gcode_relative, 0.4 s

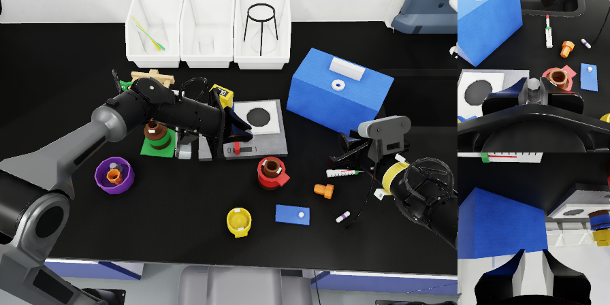R 340 -208 137, 82 31 -48, -30 95 9, 22. L 340 8 151, 10 -79 -61, -99 -11 -2, 15. Camera -9 4 697, 48 6 -87, 4 -100 -4

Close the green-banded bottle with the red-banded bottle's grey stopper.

T1 G91 G1 X0.0 Y0.0 Z0.0 A0.0 B0.0 C0.0 S22.1
T2 G91 G1 X36.9 Y94.9 Z0.1 A-0.2 B0.3 C10.1 S0.0
